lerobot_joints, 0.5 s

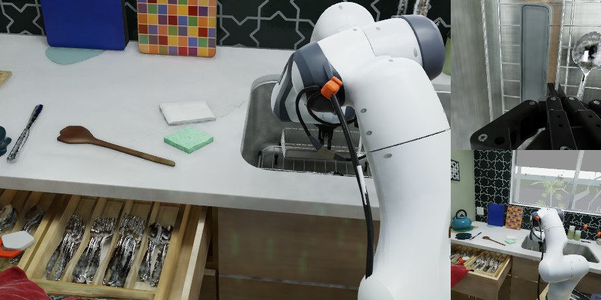R joints -33 42 -19 -103 22 157 -94, 422 -570 110, 8 -24 -97, -43 87 -25, 3. Camera -19 553 1002, 44 -66 -61, -83 -56 0
{"j1.pos": -33.3, "j2.pos": 42.4, "j3.pos": -19.2, "j4.pos": -103.4, "j5.pos": 22.5, "j6.pos": 156.8, "j7.pos": -93.5, "grip.pos": 4}

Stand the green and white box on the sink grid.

{"j1.pos": -35.8, "j2.pos": 45.2, "j3.pos": -16.7, "j4.pos": -99.9, "j5.pos": 24.0, "j6.pos": 156.9, "j7.pos": -95.3, "grip.pos": 0}
